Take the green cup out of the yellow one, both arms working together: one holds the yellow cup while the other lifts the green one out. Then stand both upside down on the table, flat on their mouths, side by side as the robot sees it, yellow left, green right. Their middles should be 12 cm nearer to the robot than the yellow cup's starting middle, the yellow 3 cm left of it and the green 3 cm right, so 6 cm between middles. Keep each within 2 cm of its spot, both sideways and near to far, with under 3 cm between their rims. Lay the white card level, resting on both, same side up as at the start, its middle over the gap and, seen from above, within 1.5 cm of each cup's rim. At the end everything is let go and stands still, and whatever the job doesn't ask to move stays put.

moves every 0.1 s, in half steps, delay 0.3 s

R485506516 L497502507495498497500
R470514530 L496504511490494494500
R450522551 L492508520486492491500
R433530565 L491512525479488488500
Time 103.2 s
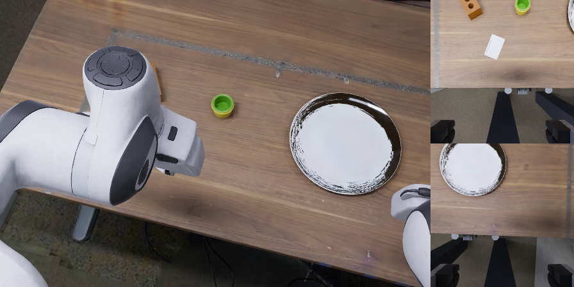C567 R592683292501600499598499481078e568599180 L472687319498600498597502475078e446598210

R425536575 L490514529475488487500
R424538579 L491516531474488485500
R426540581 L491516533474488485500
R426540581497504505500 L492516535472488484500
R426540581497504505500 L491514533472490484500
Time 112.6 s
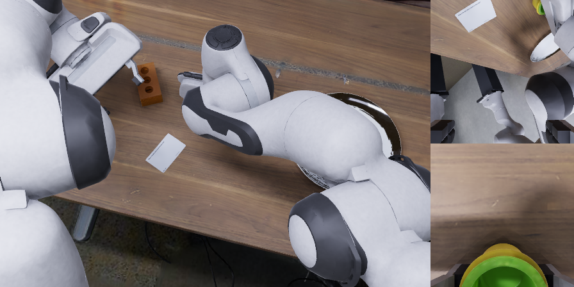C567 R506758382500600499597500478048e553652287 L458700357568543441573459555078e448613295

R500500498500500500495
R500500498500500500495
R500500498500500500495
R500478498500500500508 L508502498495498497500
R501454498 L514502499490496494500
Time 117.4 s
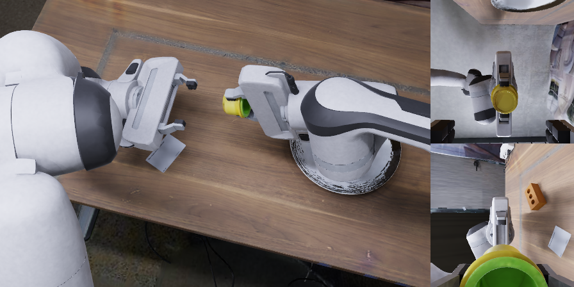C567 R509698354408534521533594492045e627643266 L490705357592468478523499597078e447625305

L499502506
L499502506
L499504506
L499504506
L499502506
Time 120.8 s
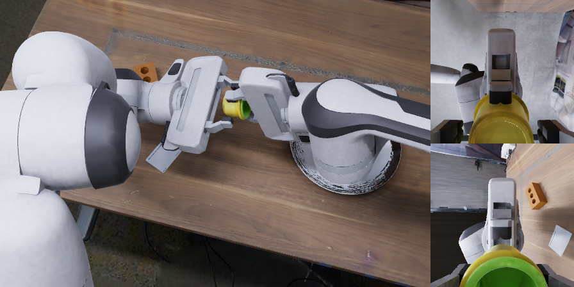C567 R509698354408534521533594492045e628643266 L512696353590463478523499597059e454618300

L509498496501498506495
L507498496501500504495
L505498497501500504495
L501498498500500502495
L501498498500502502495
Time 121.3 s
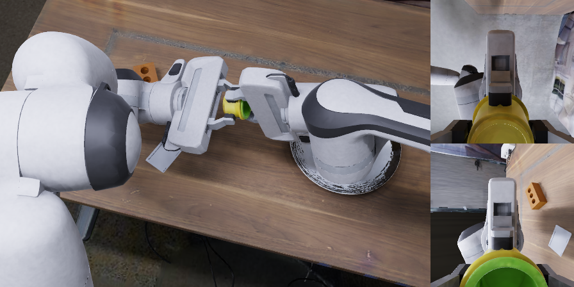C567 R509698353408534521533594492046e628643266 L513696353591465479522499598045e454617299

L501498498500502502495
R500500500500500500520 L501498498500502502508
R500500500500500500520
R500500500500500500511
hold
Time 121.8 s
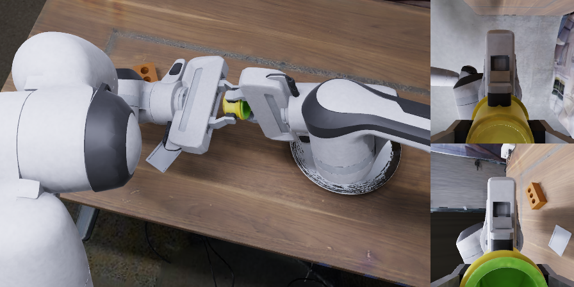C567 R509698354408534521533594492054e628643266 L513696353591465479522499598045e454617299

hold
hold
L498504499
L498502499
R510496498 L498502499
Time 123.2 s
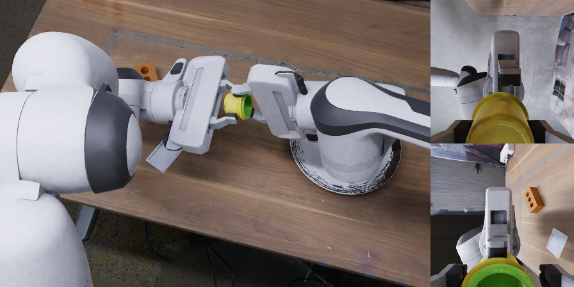C567 R513697355409533523532594491064e630643264 L514696352592466479523500597045e454616298

R512490479500494498500
R510492479501494498500
R508492480501494498500
R508492480
R508492480
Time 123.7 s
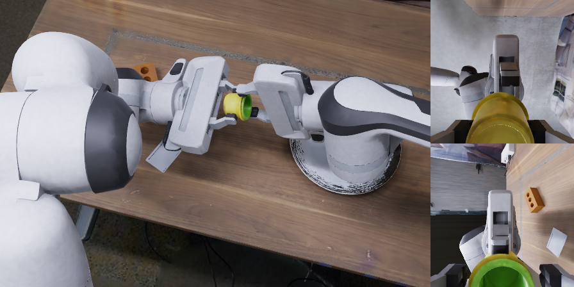C567 R515697354408532523531595491064e631643263 L513696352592466478523500597045e454616298

R508492480
R508492482
R508492482
R509494484
R507496486
R505498487
R505496487
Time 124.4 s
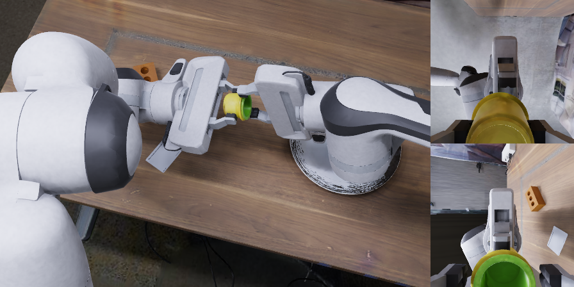C567 R515696354408532522531595492064e631642262 L513696352592466478523500597045e454616298

R506496488
R506496488
R506496488
R506498488
R506498488
R506498490
R504498491
R502498491
R503498493
R503498493
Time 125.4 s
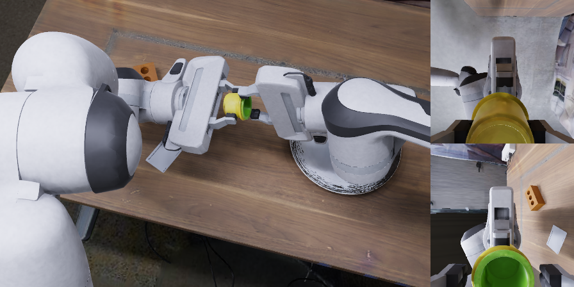C567 R516696353408532522531595492064e632642261 L513696352592466478523500597045e454616298

R504498493
R504498493
R504498493
R506498488
R509498484
R509498486
R507500488
R504500493
R503500493
R501498496
R501498496
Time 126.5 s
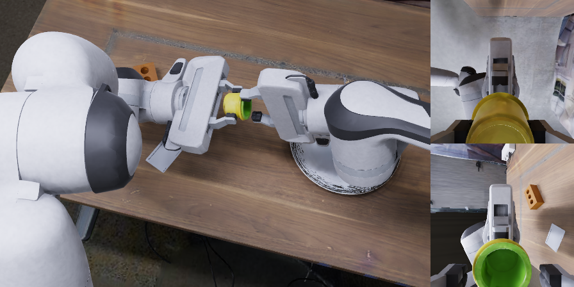C567 R516696351408533521532594492064e632641260 L513696352592466478523500597045e454616298

R501498496
hold
hold
hold
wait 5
R499502504
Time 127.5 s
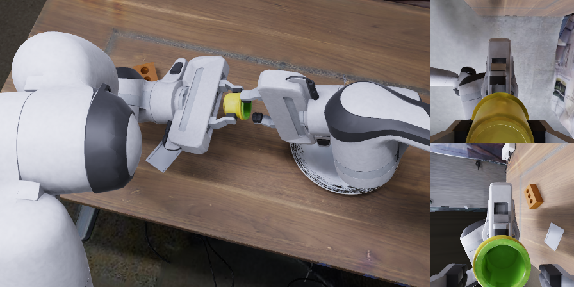C567 R517695351408534521533594493064e632640260 L513696352592466478523499597045e454616298

R497502507
R497502507
R497502507
R497502507
R497502507
R497502507
R497502507
R497502507
R497502507
R497504505
R499504502
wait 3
R500502500498502500495
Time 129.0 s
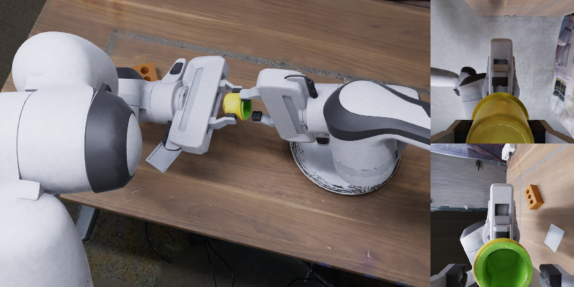C567 R516695351408534521533594493064e632640260 L513696352592466478523499597045e454616298

R500502500498502500495
R500502500498502500495
R500500500500500500495
R500500500500500500495
R500500500500500500495
R500502500498502500495
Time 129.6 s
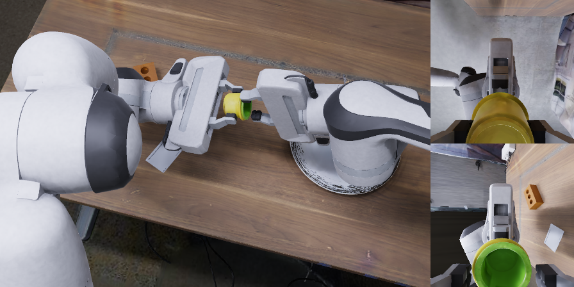C567 R516696351408534521533594493052e632640260 L513696352592466478523499597045e454617298

R500502500498502500495
R502504500498502500495
R502502500498502500495
R502502500498502500495
R501506498498502499495 L500492500
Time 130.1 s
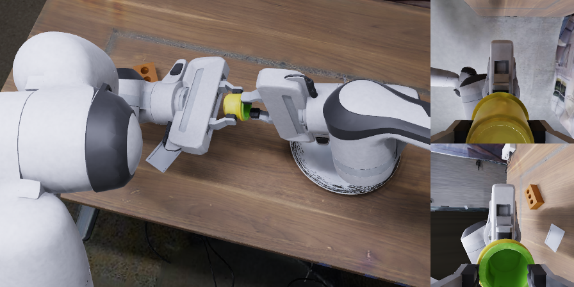C567 R516695352408533521533594493042e632640260 L513696352592466478523500597045e454617299

R503506497498502499495 L500494500
R503508497498502499495 L500494500
R505514497498502499495 L500492500
R505512497498502499495 L500494500
R505514497498502499495 L500492500
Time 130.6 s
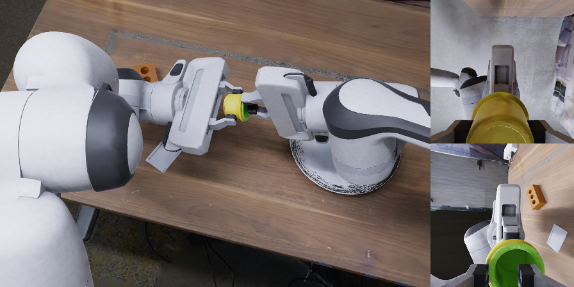C567 R516694352408533521532594494029e632640260 L513697352591466478523499597045e454617299

R507518496496502499495 L498490500
R505516497496502499495 L498492500
R509524496495502497495 L498488499
R507522494496502499495 L498492499
R509524494495502497495 L498488499
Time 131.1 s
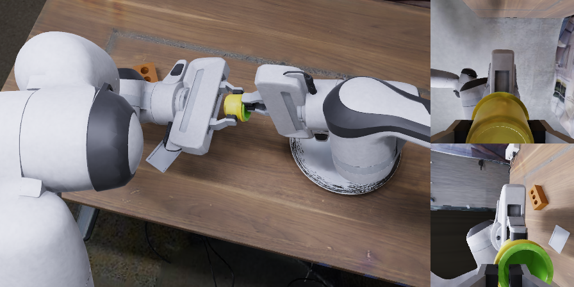C567 R515693352408533521532595495016e631640260 L513697352592466478523499597045e454617299

R509526494495504497495 L498488499
R509526494495504497495 L498488499
R509526494495504497495 L498488499
R509526494495504497509 L498488499
R509526494495504497500 L498488499
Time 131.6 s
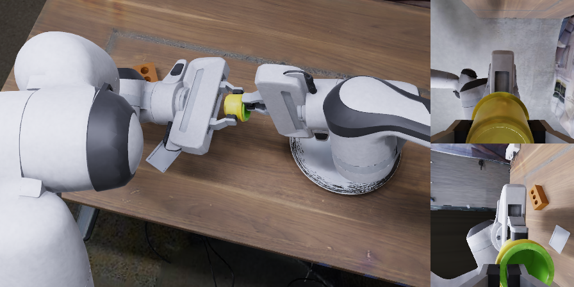C567 R515692352408532520532595495006e631640260 L513697352592467478523499597045e454617299

R509526494495504497500 L498488499
R509526494495504497500 L498488499
R509526494495504497500 L498488499
R509526494495504497500 L498488499
R509528494495504497500 L500490498
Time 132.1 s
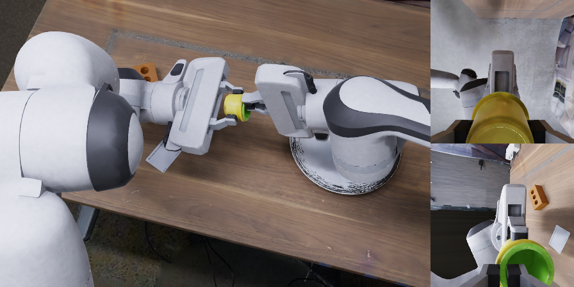C567 R515692352408532520532595495006e631640260 L513697352592467478523499597045e454617299

R511530493495504497500 L500492498
R511532493493504497500 L500494498
R511532493493504497500 L501496498
R513534493493504497500 L501496498
R513534493493504497500 L501496498
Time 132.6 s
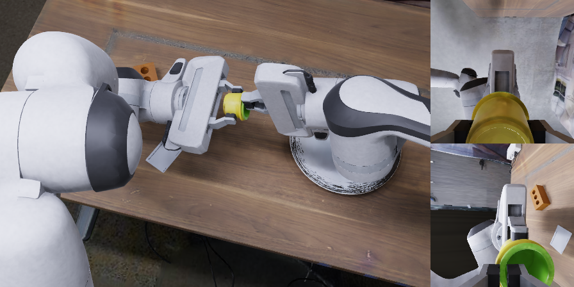C567 R515691352407532520532595496006e631640260 L513696353592467478523499597045e454617299

R513534495493504497540 L501496498
R513534495493504497540 L501498498
R511532495495504497540 L504506499
R509528494495504497523 L506516501
R504520493497502497509 L507524503
R504516493 L507530503499498504500
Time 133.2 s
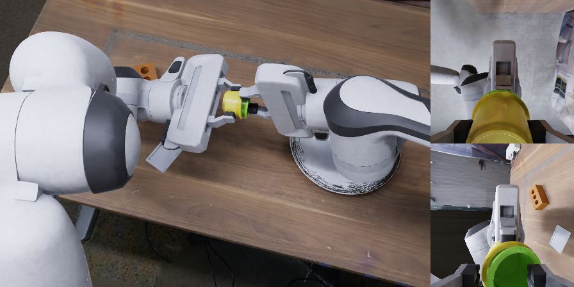C567 R516693352408532520532595494056e632640260 L512693352590464478523498597045e454616298

R504516493 L507530503
R504516493 L507530503
R504516493 L507530503
R504516493 L507530503499498504500
R504516493 L507530503
R505514495 L507530503
R503512495 L507528504
R503512495 L507526504
R503512497 L507526504
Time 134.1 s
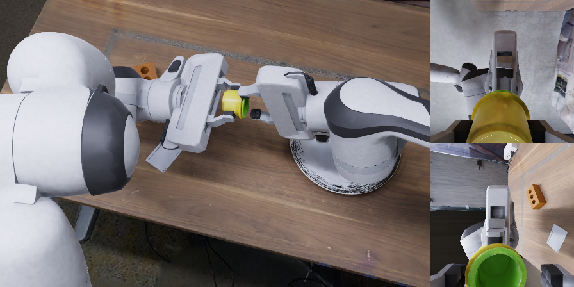C567 R516694352408533520532594494066e632641260 L512693352590464478523499597045e454615297

R503512497 L508526506
R505514497500502508505 L508526506
R505516497503500520505 L508526506
R505516497505498530500 L508526506
R505514497505498540500 L508526506
R505510497506498534500 L506524507
R506506499504498526500 L504518507
R504498499504500518500 L500512508
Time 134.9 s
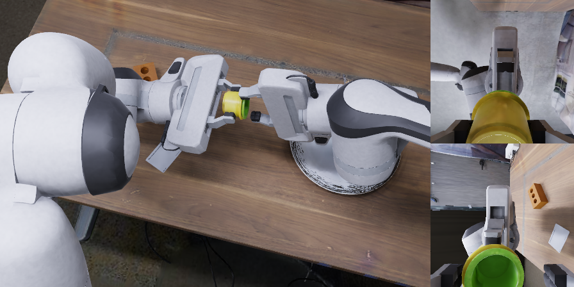C567 R516696352406527520526596494071e634646261 L513694351591464478523500597045e454615297

R504494499502500510500 L498508509
R506492499504500507500 L498506509
R506492499 L498506509
R506492499 L498506509
R506492499 L497506507
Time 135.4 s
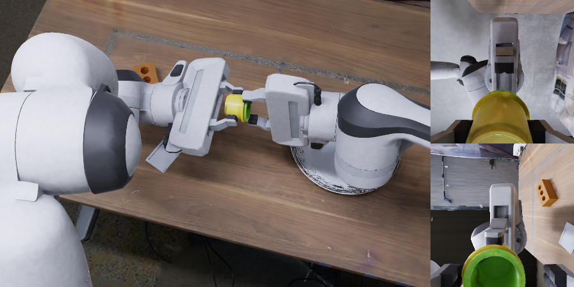C567 R516698352404518519517598495071e638656261 L513695351591465479523500597045e454616298

R506492499 L497506505
R503492497 L499506502
R503492497 L498506500
R501492498 L498504499
R499494496 L499504496
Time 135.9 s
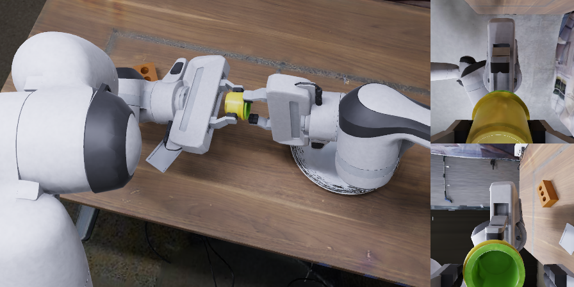C567 R516698352403517520516599496071e638657261 L513695352591465478523499597045e454616298

R497494497 L499502496
R497494497 L499502496
R497494497 L499502496
R497494497 L499502496
R497494497
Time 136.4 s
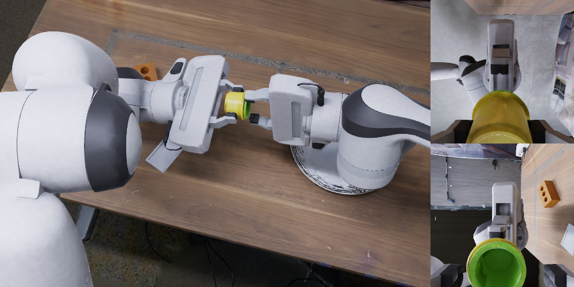C567 R517697352403515520515599496071e639658261 L513696353591465478523499597045e454617299

R497494497
R498494499
R500494498
R500494500
R500496500
R500496500
R500496500
R500496500500500500495
R500496500500500500495
R502498500498500500495
R502498500498500499495
R502500500498500499495
R502500500498500499495
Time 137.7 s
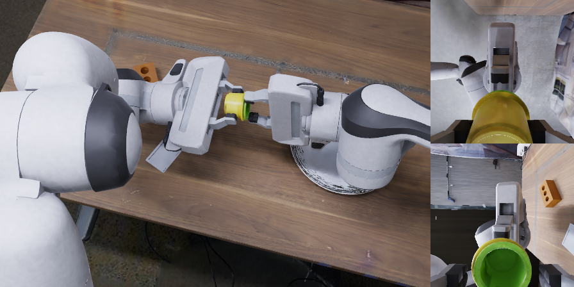C567 R516697352403515519515599497064e639658261 L513696352591465479522499597045e454617299

R502500500498500499495
R502500500498500499495
R502500500498500499495
R502500500498500499495
R502500500498500499495
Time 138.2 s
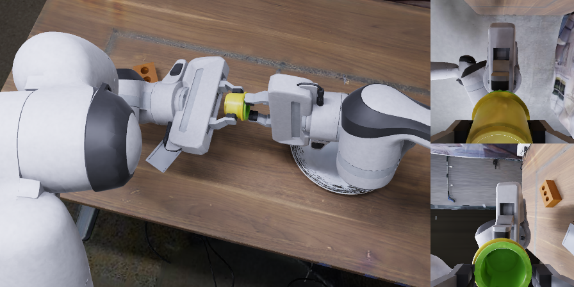C567 R516697352403515519515599497050e639658261 L513696352591465479522499597045e454617299

R502500500498500499509
hold
hold
hold
R504500499
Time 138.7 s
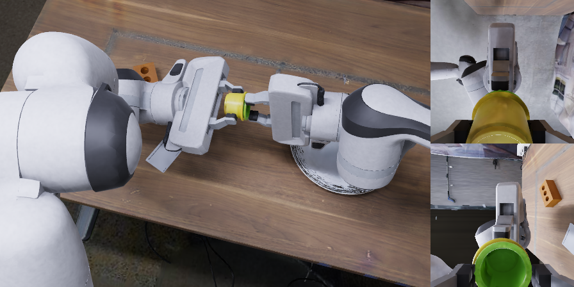C567 R516697352403515519515599496049e639658261 L513696352591465479522499597045e454617299

R510498498
R521498495
R533496492
R547494489
R557492487
